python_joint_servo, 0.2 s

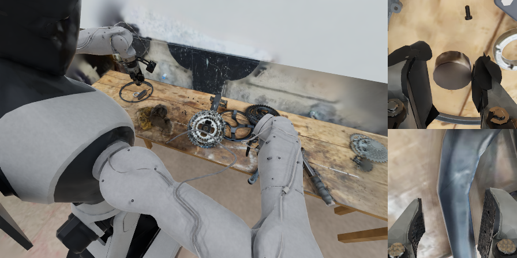R joints 17 -2 -16 -105 -3 36 69, 386 -482 31, 24 -13 -96, -29 -96 6, 41. L joints -7 -34 5 -85 4 -32 -78, 464 322 52, 4 -5 -100, -88 -48 -1, 25. Camera -41 -411 658, 51 34 -79, 55 -83 -1
right.servo_j([0.299, -0.035, -0.276, -1.840, -0.046, 0.627, 1.197])
right.gripper.move(0.041)
left.servo_j([-0.125, -0.602, 0.089, -1.488, 0.072, -0.567, -1.354])
left.gripper.move(0.025)

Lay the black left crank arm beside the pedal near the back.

right.servo_j([0.274, -0.053, -0.298, -1.823, -0.028, 0.633, 1.161])
right.gripper.move(0.040)
left.servo_j([-0.087, -0.659, 0.121, -1.445, 0.112, -0.547, -1.351])
left.gripper.move(0.000)
